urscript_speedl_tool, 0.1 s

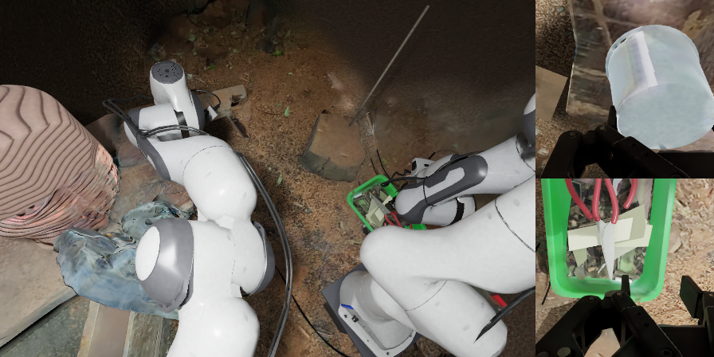R 452 917 347, -7 99 9, -83 -1 -56, 50. L -317 770 551, -26 94 20, -62 -1 -78, 84. Camera 1186, 0 90 44, 100 0 0

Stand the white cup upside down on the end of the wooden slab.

speedl(in_tool([0.110, -0.058, 0.075, 0.07, -0.13, -0.15]), a=5) # right
rq_move(109) # right
speedl(in_tool([0.000, 0.000, 0.000, 0.00, 0.00, 0.00]), a=5) # left
rq_move(125) # left
